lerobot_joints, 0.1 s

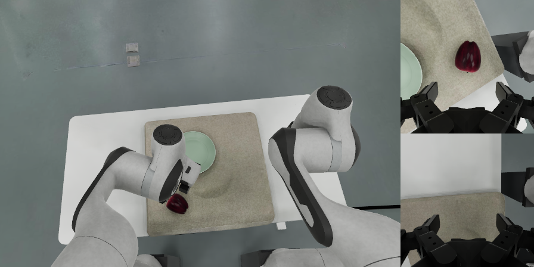R joints -1 -40 1 -155 1 113 45, 324 -249 306, -3 0 -100, -100 1 3, 85. L joints -16 -32 -9 -163 -4 122 51, 266 133 203, -15 9 -99, -88 44 17, 85. Camera 32 28 1155, 41 0 -91, -4 -100 -2
{"right_j1.pos": -0.9, "right_j2.pos": -40.3, "right_j3.pos": 0.6, "right_j4.pos": -154.6, "right_j5.pos": 0.8, "right_j6.pos": 112.7, "right_j7.pos": 44.9, "right_grip.pos": 100, "left_j1.pos": -15.7, "left_j2.pos": -31.7, "left_j3.pos": -9.0, "left_j4.pos": -163.3, "left_j5.pos": -4.2, "left_j6.pos": 122.1, "left_j7.pos": 51.2, "left_grip.pos": 100}

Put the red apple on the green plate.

{"right_j1.pos": -0.9, "right_j2.pos": -40.3, "right_j3.pos": 0.6, "right_j4.pos": -154.6, "right_j5.pos": 0.8, "right_j6.pos": 112.7, "right_j7.pos": 44.9, "right_grip.pos": 100, "left_j1.pos": -18.1, "left_j2.pos": -23.1, "left_j3.pos": -10.2, "left_j4.pos": -163.6, "left_j5.pos": -4.2, "left_j6.pos": 126.8, "left_j7.pos": 55.6, "left_grip.pos": 100}
